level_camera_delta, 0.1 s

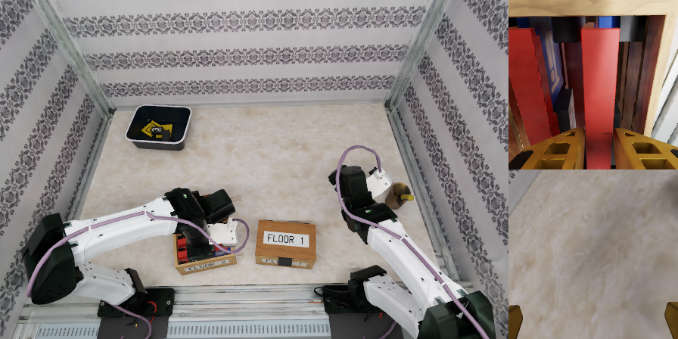R 260 759 448, 26 62 74, 63 47 -62, 90. L -160 806 285, 0 100 0, 19 0 -98, 16. Camera 893, -2 83 56, 100 3 0

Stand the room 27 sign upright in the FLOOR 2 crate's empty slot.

R500500500500500500501 L501505501499497501484
